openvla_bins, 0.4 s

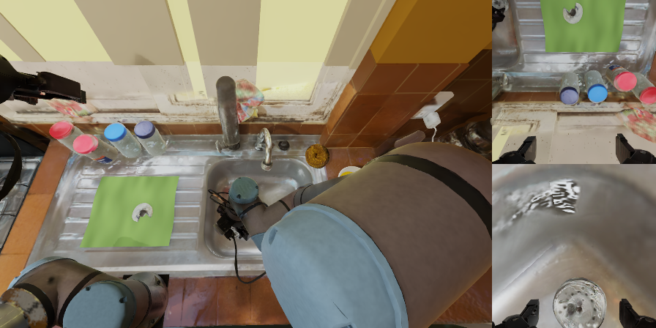R -52 241 820, -15 56 81, -72 -62 30, 88. L -360 -128 418, -1 -7 100, -100 1 -1, 88. Camera 754, 1 -44 -90

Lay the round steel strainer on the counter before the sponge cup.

128 128 128 128 128 128 255 128 128 128 128 128 128 255
